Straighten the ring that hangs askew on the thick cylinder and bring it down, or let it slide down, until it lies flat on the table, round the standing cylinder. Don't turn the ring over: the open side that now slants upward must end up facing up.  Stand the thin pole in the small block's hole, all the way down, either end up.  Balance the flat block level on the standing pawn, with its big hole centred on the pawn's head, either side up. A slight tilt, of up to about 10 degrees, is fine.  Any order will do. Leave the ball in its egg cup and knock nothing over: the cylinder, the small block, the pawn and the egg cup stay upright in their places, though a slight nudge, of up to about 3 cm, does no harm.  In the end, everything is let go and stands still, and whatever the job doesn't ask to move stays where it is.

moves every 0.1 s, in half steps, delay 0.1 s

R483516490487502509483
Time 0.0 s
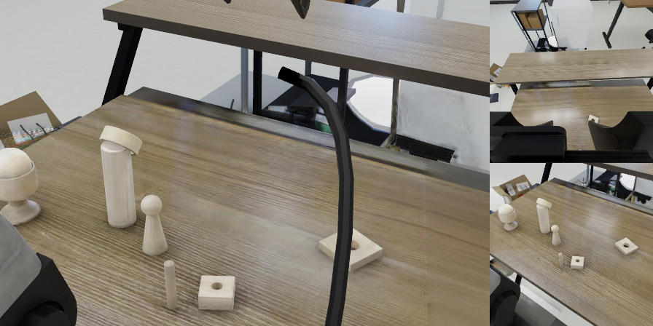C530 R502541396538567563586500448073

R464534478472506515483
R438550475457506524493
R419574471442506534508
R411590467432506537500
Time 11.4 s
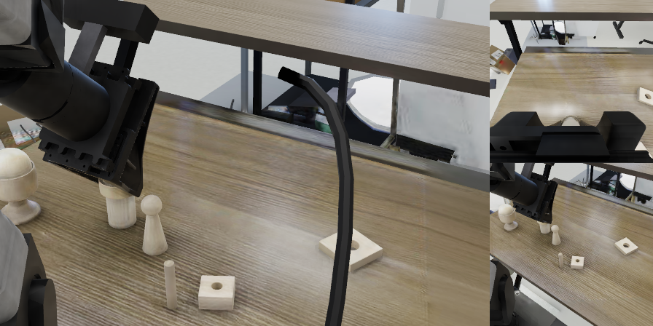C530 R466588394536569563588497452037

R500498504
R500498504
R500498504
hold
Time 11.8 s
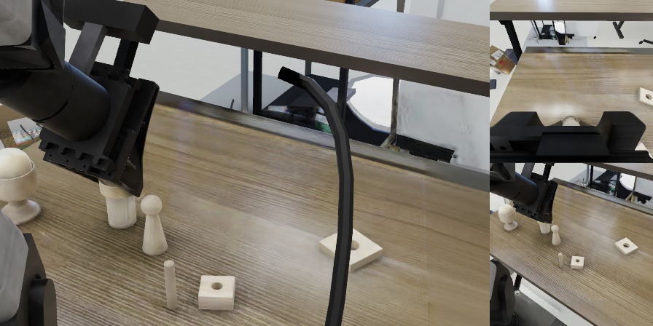C530 R466588395536569563588498452037

R500498502502500500514
R500498502500500500513
R490494461483500504509
R480490418465500508500
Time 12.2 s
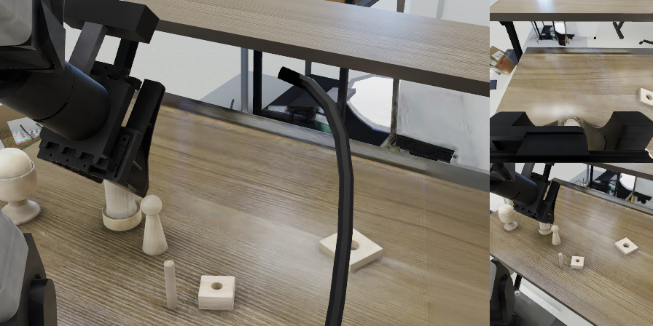C530 R466588395536569563588498452050

R475466391452496515500
R472436386451494523500
R493434397450492533500
R513448397446492539500
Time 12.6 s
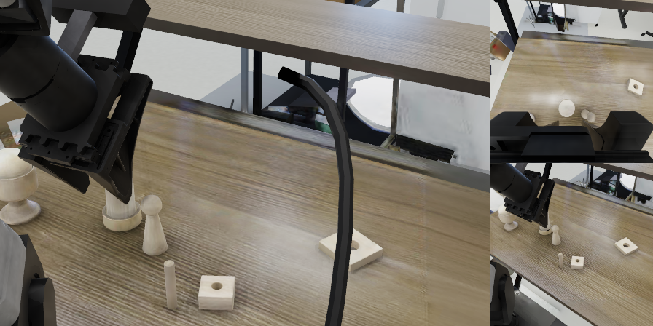C530 R464582384531579552589494456048

R537468393438494538500
R537472393438490538500
R532488405440488538500
R533498413446490539500
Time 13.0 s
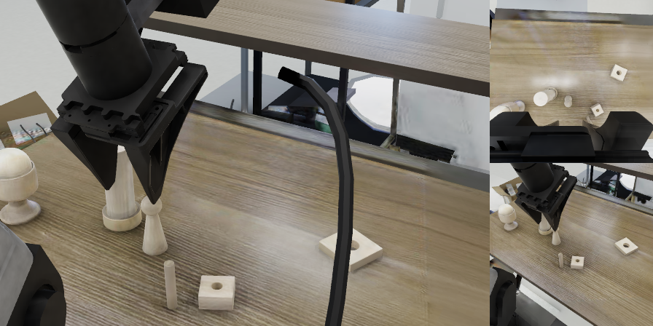C530 R474576373522593530588495452048

R526512426452494535500
R520516440461496530500
R508508463473498523500
R502498478484500518500
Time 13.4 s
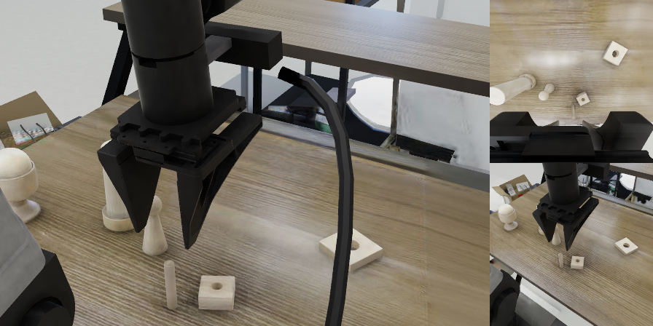C530 R481581363509599505588494453048

R497488492495502514500
R494482497499502510500
R492482499501502508500
R492482501501502508500
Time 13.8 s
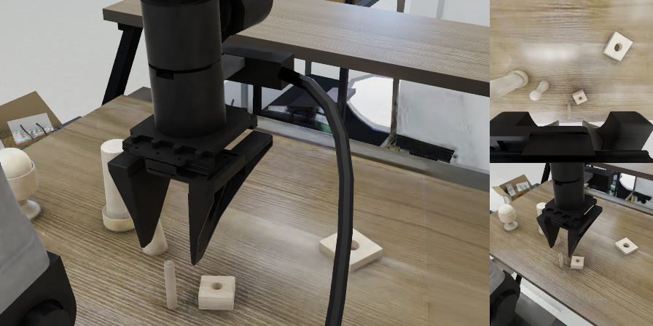C530 R483582361506600500588495453048

R492482501501502508500
R492482501501502508500
R492486501501502506500
R492492497
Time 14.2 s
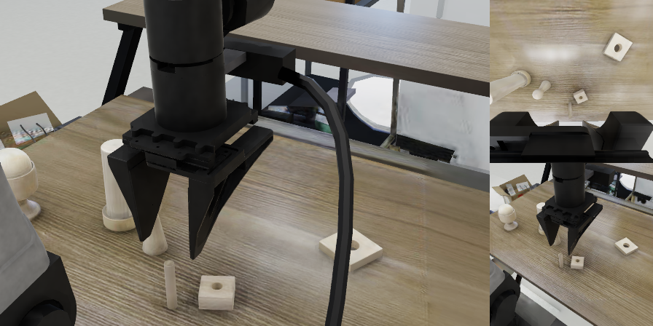C530 R482581362504600501588497453048

R494496495
R498496498
hold
hold
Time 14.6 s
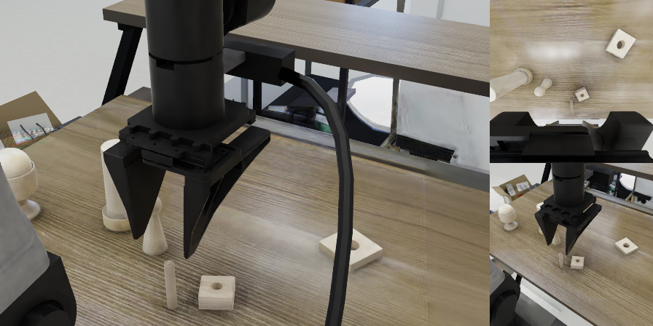C530 R481580361502600500588498452048

hold
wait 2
R502518502500500500477
R504532502500500500477
R504544500500500500488
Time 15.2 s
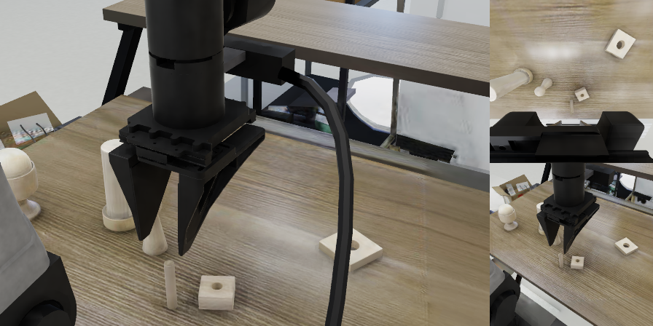C530 R481580361502600500588498452027

R502544500500500500509
R500546498
R502544502
R502544502
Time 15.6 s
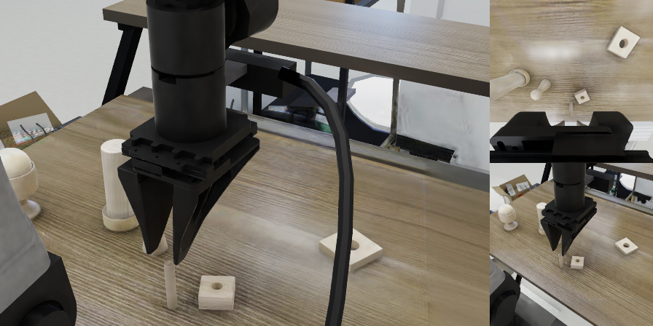C530 R481583361502600500588498452025

R502544500
R502542500
R502542500
R500540500
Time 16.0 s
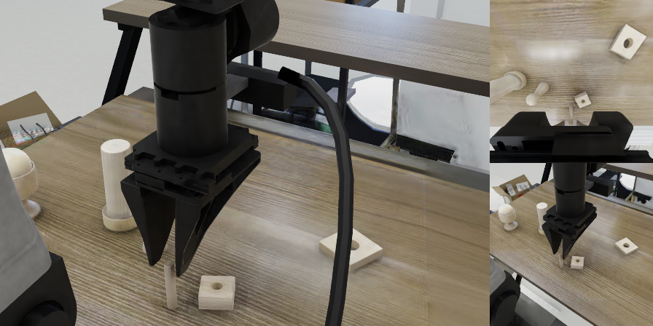C530 R482587361502600500588498452025

R500534498
R500528498
R500524498
R498524496
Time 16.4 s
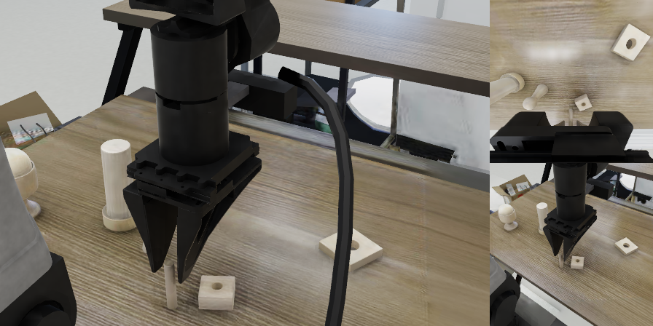C530 R482588362502600501588498452025

R498524496
R496520496
R500510500
R502504502
